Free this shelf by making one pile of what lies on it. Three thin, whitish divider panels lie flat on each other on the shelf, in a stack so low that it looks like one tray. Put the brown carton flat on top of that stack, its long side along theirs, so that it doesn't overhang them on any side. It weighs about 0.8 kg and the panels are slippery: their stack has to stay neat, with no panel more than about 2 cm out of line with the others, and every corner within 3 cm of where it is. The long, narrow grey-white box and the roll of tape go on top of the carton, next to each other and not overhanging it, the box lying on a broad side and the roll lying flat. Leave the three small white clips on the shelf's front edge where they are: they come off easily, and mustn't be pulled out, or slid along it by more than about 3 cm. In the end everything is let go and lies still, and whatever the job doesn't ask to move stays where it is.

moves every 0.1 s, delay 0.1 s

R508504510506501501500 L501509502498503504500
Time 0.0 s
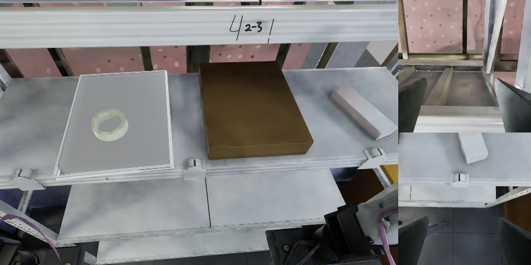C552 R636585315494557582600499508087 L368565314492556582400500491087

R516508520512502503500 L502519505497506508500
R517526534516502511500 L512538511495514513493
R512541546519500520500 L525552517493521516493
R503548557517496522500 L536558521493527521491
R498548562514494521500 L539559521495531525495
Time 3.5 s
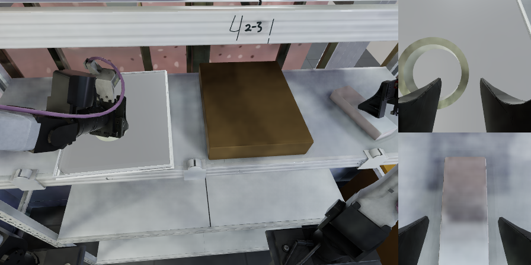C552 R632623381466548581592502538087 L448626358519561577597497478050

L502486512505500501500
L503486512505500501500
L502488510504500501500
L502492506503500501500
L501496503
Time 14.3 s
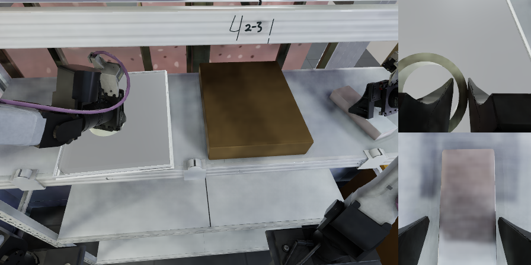C552 R629631384467558575592504538086 L450623361518558579597500477018

R503485504
R502484504
R502484504503500498500
R502483504503500498500
R502483504503500498500
R502484504503500498500
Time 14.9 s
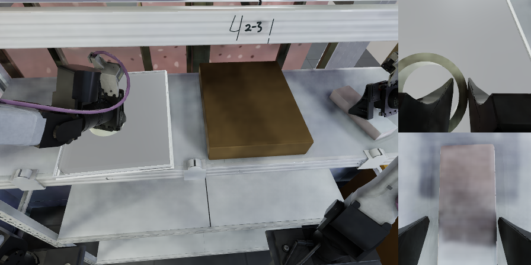C552 R629631383468559574593505537086 L450623361518558579597500477018

R503486504503500498500
R503490503
R501496502
hold
hold
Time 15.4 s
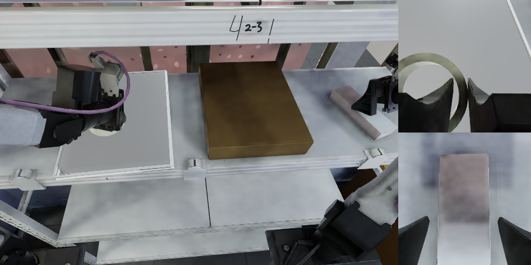C552 R630628385469558575593502537086 L450623361518558579597500477018

hold
R498512498498500503500
R496524497496500505500
R496529496495500506500
R495534495494499506500
R493539493494499506500
R492541492495500504500
R494536494498500502500
R494534494498500502500
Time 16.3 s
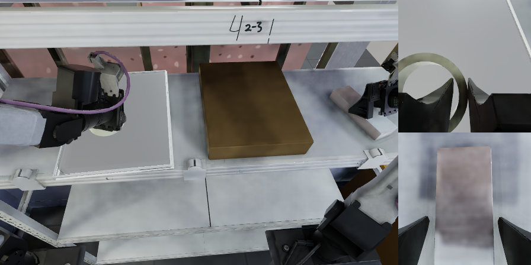C552 R630632385468558575593503537086 L450623361518558579597500477018

R495526495498500502500
R497517497499500501500
R495518495498500502500
R494519494497500503500
R493519493496500503500
